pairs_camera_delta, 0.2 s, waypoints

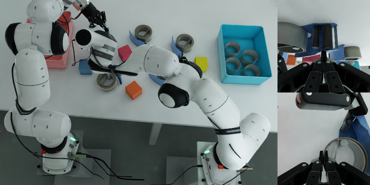R -247 -265 1376, -5 -10 99, 100 7 6, 6. L -181 -352 1377, 62 63 46, 53 -78 35, 0. Camera 1195, 1 -40 -92

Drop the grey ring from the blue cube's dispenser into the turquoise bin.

R: position x=-1 y=-1 z=+3 rotation rx=+0.6 ry=+0.7 rz=+0.8 grip=-6 | L: position x=-1 y=+2 z=+8 rotation rx=+0.3 ry=-0.2 rz=-0.2 grip=+1
